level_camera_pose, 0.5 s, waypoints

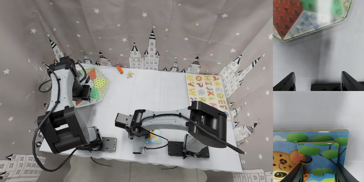R 12 806 176, 0 100 1, -100 0 -2, 39. L -266 696 325, 0 100 -2, 100 0 -6, 55. Camera 827, 0 88 47, 100 0 0
R503702294500600501400500498039 L433674331500600498600500494055

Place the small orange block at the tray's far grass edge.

R503699294500600501400500500055 L435674333500600501600500496055
